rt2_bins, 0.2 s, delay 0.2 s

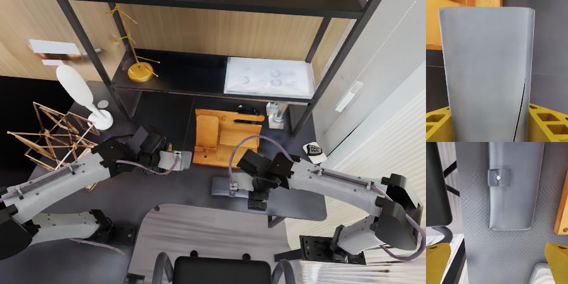R 167 -115 92, 8 14 -99, 100 -3 8, 93. L 244 195 154, 43 -31 -85, -89 4 -46, 53. Camera -87 14 842, 51 3 -86, 6 -100 0

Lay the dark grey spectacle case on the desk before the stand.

0 117 105 140 129 128 127 1 138 83 129 128 132 128 140
